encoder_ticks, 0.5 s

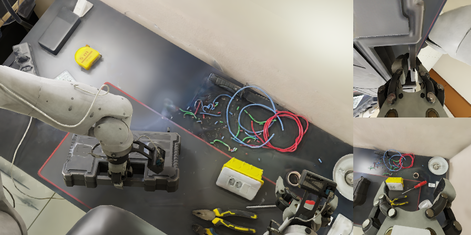R joints -70 -49 83 -136 -56 25 79, 452 -235 257, 80 13 -58, 17 -99 0, 121. L joints 152 48 -131 -112 -25 -18 -53, 232 165 97, -42 -23 -88, -76 -43 48, 12. Camera 201 -38 1208, 23 15 -96, 54 -84 0
1255,1489,2992,503,1409,2335,2947,121,3773,2592,563,773,1763,1847,1444,12

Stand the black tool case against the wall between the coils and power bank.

1255,1489,2992,503,1409,2335,2947,121,3803,2539,547,888,1524,1720,1342,0
